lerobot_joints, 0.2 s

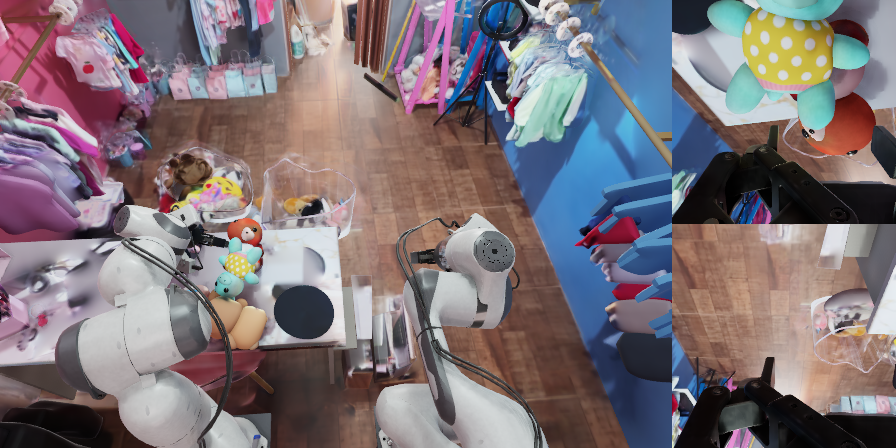R joints -4 -64 -8 -160 -4 126 -10, 345 -311 412, 48 0 -88, -1 100 0, 88. L joints -42 2 57 -134 -49 136 71, 550 305 217, 32 -42 -85, 43 86 -27, 72. Camera -136 -31 1270, 57 -3 -82, -6 -100 0
{"right_j1.pos": -3.8, "right_j2.pos": -63.7, "right_j3.pos": -7.5, "right_j4.pos": -160.0, "right_j5.pos": -3.7, "right_j6.pos": 125.6, "right_j7.pos": -9.6, "right_grip.pos": 100, "left_j1.pos": -42.5, "left_j2.pos": 1.7, "left_j3.pos": 57.1, "left_j4.pos": -133.6, "left_j5.pos": -48.7, "left_j6.pos": 136.3, "left_j7.pos": 71.4, "left_grip.pos": 83}

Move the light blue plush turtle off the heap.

{"right_j1.pos": -3.8, "right_j2.pos": -63.7, "right_j3.pos": -7.5, "right_j4.pos": -160.0, "right_j5.pos": -3.7, "right_j6.pos": 125.6, "right_j7.pos": -9.6, "right_grip.pos": 100, "left_j1.pos": -41.7, "left_j2.pos": 7.8, "left_j3.pos": 56.7, "left_j4.pos": -130.1, "left_j5.pos": -54.0, "left_j6.pos": 132.6, "left_j7.pos": 75.4, "left_grip.pos": 82}
